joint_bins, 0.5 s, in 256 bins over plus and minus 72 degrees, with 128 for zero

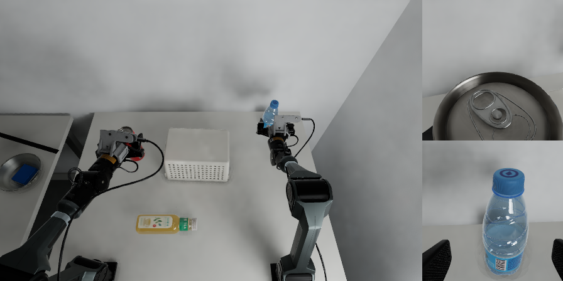R joints 0 115 -65 2 -25 -2, 556 -309 130, 94 -3 -35, -3 -100 1, 93. L joints -14 70 -46 -16 -1 14, 379 211 269, 92 -21 -32, -21 -98 3, 58. Camera -99 -42 959, 56 -1 -83, 0 -100 2

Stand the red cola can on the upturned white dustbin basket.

128 128 128 128 128 128 255 107 157 84 162 145 95 46
